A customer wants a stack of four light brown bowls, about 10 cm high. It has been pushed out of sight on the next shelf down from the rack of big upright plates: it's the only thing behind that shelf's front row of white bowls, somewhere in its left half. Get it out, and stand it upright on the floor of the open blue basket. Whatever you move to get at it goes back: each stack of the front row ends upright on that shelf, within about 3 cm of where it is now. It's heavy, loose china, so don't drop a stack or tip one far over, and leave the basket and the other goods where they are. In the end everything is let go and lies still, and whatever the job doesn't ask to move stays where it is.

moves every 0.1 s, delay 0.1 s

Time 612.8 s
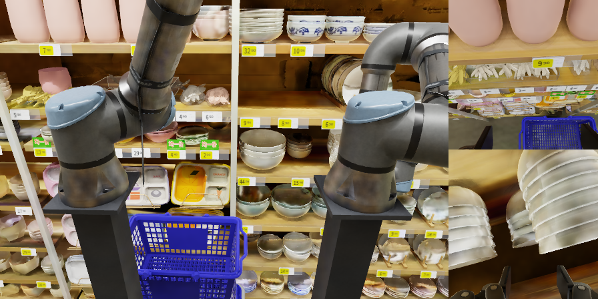C526 R646623528506537593405473517052 L411494493499587549600504496087

R497462444500499499511
R498469456500499500510
R499479472
R499486483
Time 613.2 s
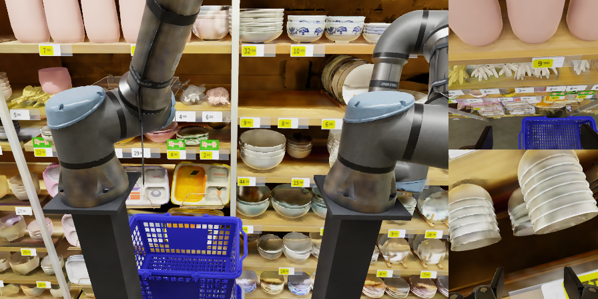C526 R646614514506537593405473516064 L411494493499587549600504496087

R500491492
R500495496
R500496499
R500497500
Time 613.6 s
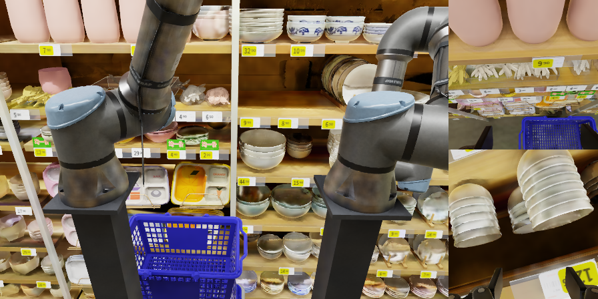C526 R645612511505537593405473516066 L411494493499587549600504496087

R500497500
hold
hold
hold
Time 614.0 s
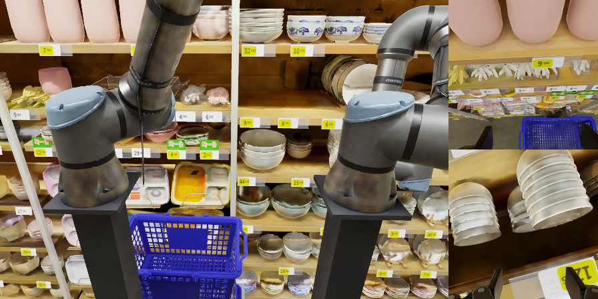C526 R645612510505537593405473516066 L411494493499587549600504496087

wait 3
R497503502
R491508507499502501500
R480515515498503502500
R467525523496505504500
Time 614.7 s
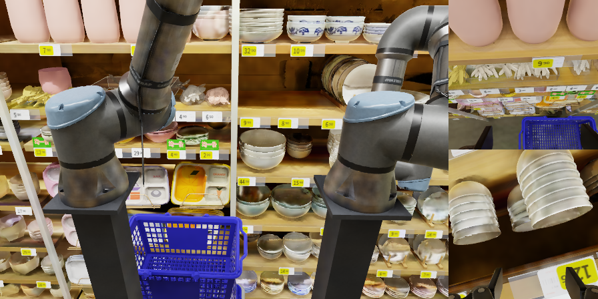C526 R645612511506537593405473516066 L411494493499587549600504496087

R453532529495506505500
R441538531495508506500
R430540531496509506500
R423540527497510506500
